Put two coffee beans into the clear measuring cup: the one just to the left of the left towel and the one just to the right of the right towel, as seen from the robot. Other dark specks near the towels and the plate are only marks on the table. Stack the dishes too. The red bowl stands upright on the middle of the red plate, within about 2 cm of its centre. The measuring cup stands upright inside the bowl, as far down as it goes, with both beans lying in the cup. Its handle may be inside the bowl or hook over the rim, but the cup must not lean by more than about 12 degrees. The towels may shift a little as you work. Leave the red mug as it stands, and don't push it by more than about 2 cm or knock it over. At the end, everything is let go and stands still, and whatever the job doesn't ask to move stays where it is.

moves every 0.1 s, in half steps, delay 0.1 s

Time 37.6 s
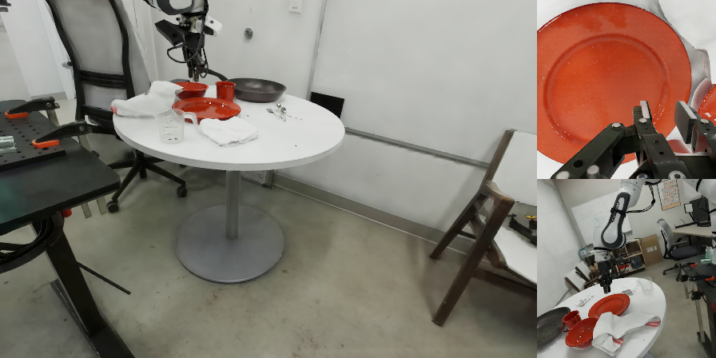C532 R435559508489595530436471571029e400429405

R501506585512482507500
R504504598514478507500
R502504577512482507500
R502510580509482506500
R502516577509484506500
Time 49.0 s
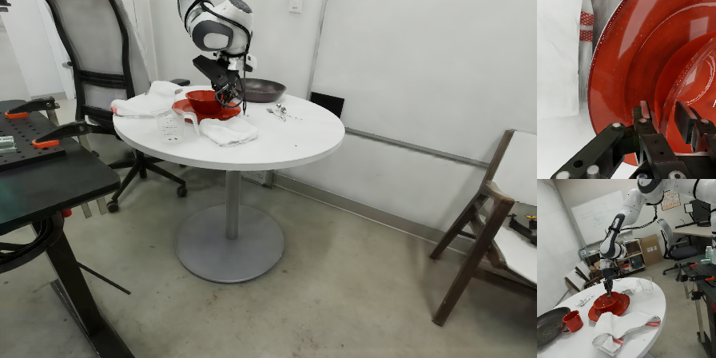C532 R461577497480590538426461555029e416448398

R514422467
R504398436488506496500
R485380407477510494500
R452402393468514492500
R426428386465516490500
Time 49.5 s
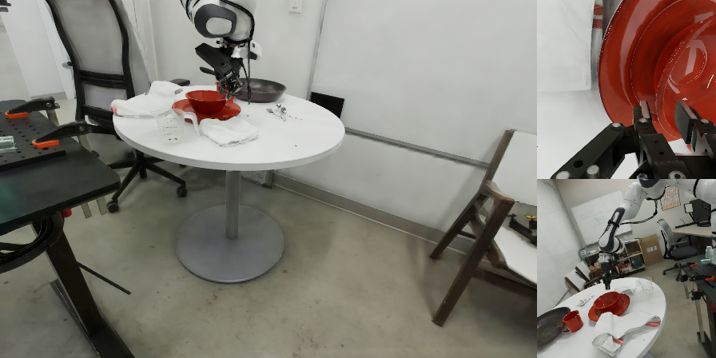C532 R465567493483591537427464557029e413441396

R412456383465518490500
R430472407473516491500
R432480410474516489500
R434482409475518487500
R428482404471518485500
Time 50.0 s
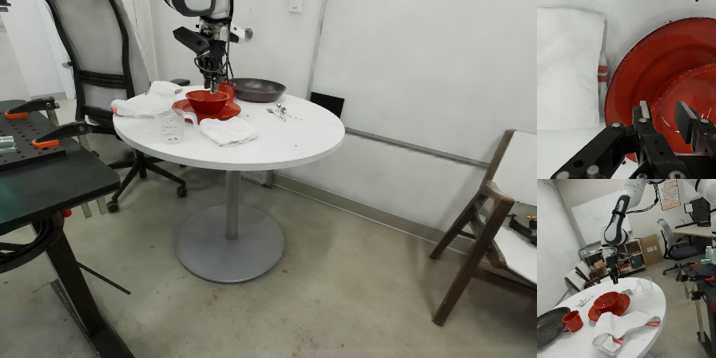C532 R453562480489597522429476566029e402426396

R443478420480516487500
R441474419480516487500
R438474416479518485500
R430476407476520485500
R444476424481516489500
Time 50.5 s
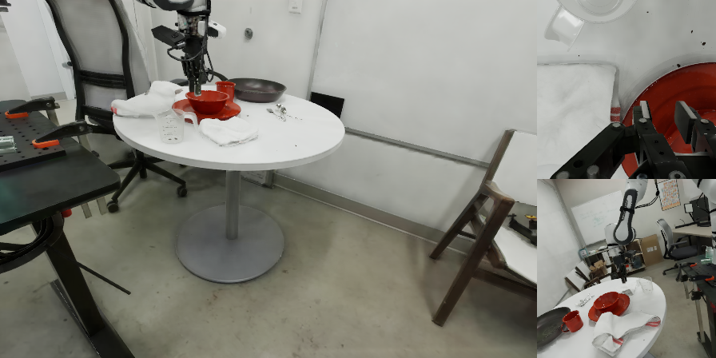C532 R443563469496599509432490573029e393418398

R442478425483516489500
R448480427485514488500
R448484424485514488500
R450484430488514489500
R459482443492514491500
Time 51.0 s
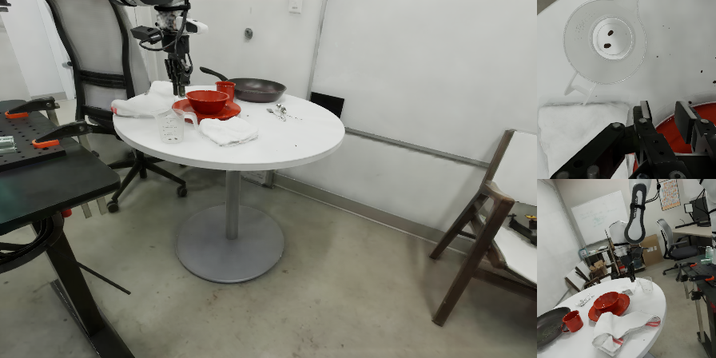C532 R434564459501600498436502577029e385413399

R467484452496512493500
R474486457497508495500
R478488459500508496500
R481488463500508496500
R480488465501508497500
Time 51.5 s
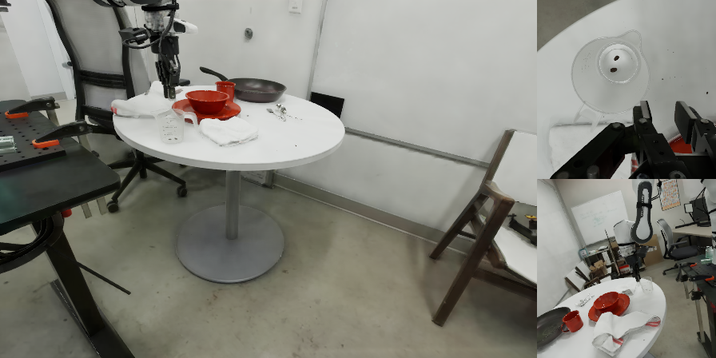C532 R429565454503600495438506578029e381412398

R481488467501506497500
R482488469501506497500
R484486472502506496500
R488484474501506494500
R490482478500506496500
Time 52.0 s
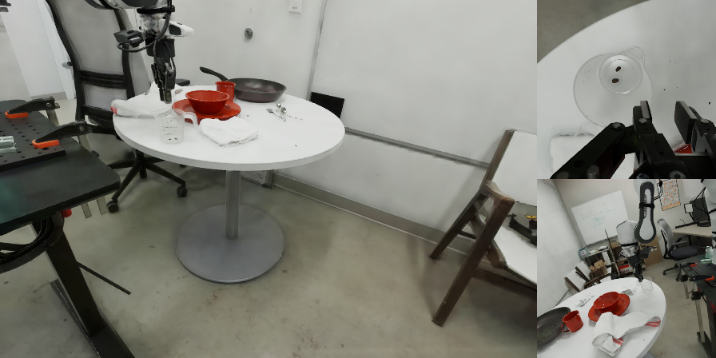C532 R427566451502600495438505578029e381411398

R492480481500506496500
R492478484501506497500
R494478483501506497500
R494480483501508497500
R495482484501506497500
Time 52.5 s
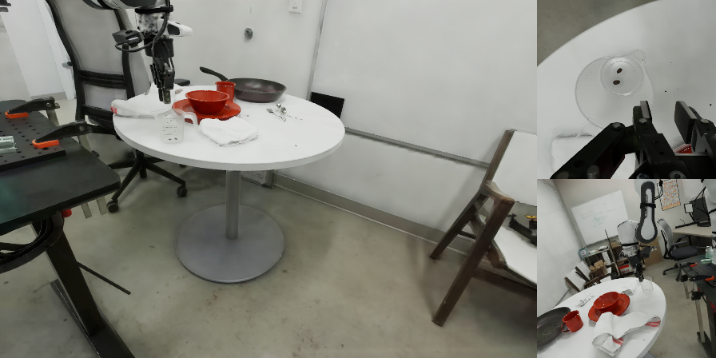C532 R427566450503600495438506578029e381411398

R493486490
R497492495
R497498499
hold
R501504502
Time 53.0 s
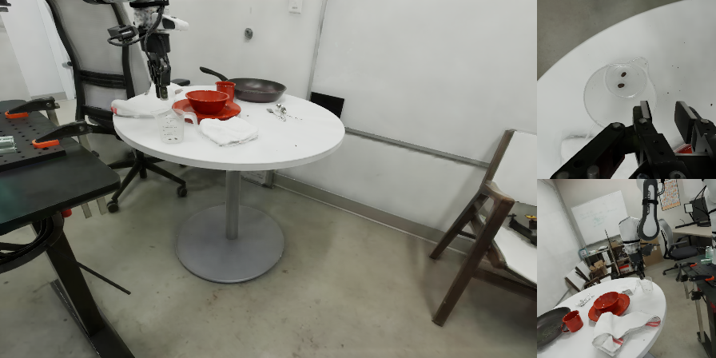C532 R426563448504600495440507580029e378409396

R502504503
R502504503
R502504503
R502504503
R502504503
R502504503
R502504503
R502504503
R502504503
R504504502
R504502502
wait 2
